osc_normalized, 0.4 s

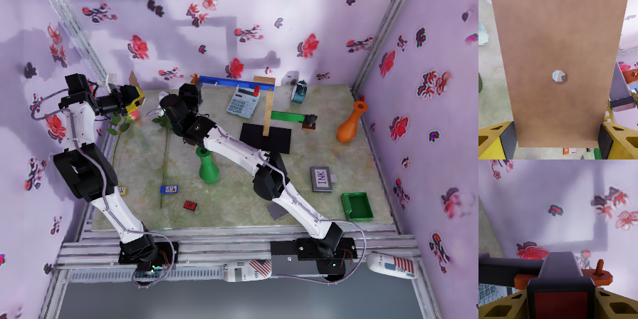R 482 146 279, 99 -4 -16, 15 -14 98, 38. L 473 333 265, 57 -73 -38, -13 -54 83, 57. Camera -188 -22 942, 51 1 -86, -2 -100 -2

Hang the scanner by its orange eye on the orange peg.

[0.000, 0.001, 0.000, -0.005, 0.006, 0.005, 0.48, 0.000, 0.000, 0.000, 0.000, 0.000, 0.000, 0.01]
